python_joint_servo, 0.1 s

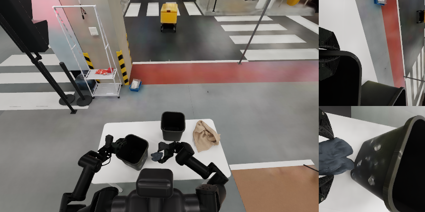R joints -26 -34 44 -126 7 61 67, 368 -1 147, 1 62 -79, 100 -1 0, 69. L joints 11 49 14 -128 57 55 -5, 490 273 218, 74 -41 -54, -44 -90 8, 10. Camera -51 -27 1299, 64 0 -77, -1 -100 -2
right.servo_j([-0.454, -0.593, 0.775, -2.197, 0.115, 1.067, 1.177])
right.gripper.move(0.069)
left.servo_j([0.199, 0.858, 0.250, -2.233, 1.003, 0.968, -0.093])
left.gripper.move(0.010)

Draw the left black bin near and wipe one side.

right.servo_j([-0.499, -0.608, 0.753, -2.255, 0.106, 1.141, 1.222])
right.gripper.move(0.029)
left.servo_j([0.025, 0.986, 0.055, -2.071, 0.900, 0.849, -0.381])
left.gripper.move(0.000)
